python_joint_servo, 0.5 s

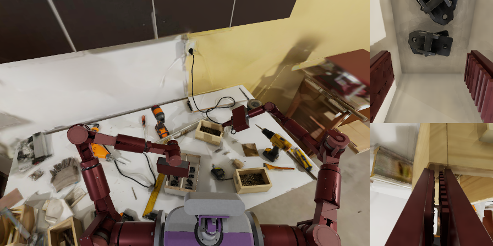R joints 6 62 -13 -53 146 65 107, 663 -174 104, 7 74 -67, -100 10 0, 2. L joints -47 75 27 -119 -135 64 -71, 301 142 70, -10 2 -99, -16 -99 0, 47. Camera -104 72 1037, 64 1 -77, 2 -100 0
right.servo_j([0.098, 1.084, -0.223, -0.918, 2.547, 1.135, 1.868])
right.gripper.move(0.002)
left.servo_j([-0.827, 1.307, 0.475, -2.080, -2.355, 1.121, -1.234])
left.gripper.move(0.047)

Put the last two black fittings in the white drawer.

right.servo_j([0.098, 1.084, -0.195, -0.917, 2.506, 1.154, 1.883])
right.gripper.move(0.003)
left.servo_j([-0.861, 1.286, 0.434, -2.043, -2.410, 1.192, -1.216])
left.gripper.move(0.048)
